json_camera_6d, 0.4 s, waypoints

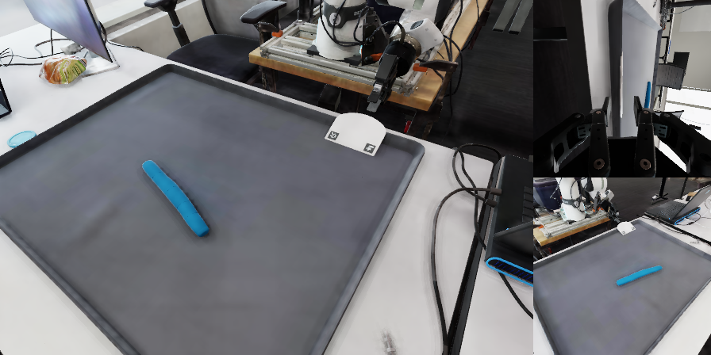R 250 -175 710, -51 83 -23, -27 -40 -88, 35. Camera 461, -6 -69 -72
{"arm": {"position": [0.250, -0.175, 0.710], "rotation": [0.820, 0.383, -0.425, -0.267, -0.400, -0.877], "gripper": 0.035}}

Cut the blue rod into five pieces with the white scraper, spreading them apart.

{"arm": {"position": [0.245, -0.161, 0.715], "rotation": [0.820, 0.384, -0.425, -0.267, -0.401, -0.876], "gripper": 0.035}}
